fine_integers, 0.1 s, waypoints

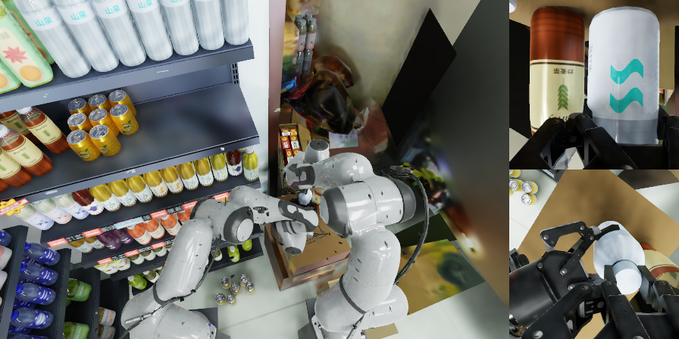R 543 -259 -434, 0 0 -100, 73 -69 -1, 30. L 549 -262 -530, 88 -34 -34, 36 93 -1, 60. Camera -86 8 740, 55 -2 -84, -8 -100 -3
54312,-25942,-43373,-28819,-12391,47,3002,54950,-26237,-52959,3441,18974,-2494,5995

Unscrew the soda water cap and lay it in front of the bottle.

54286,-25947,-43230,-22856,-21540,79,0,54993,-26142,-53070,3510,18995,-2427,2070
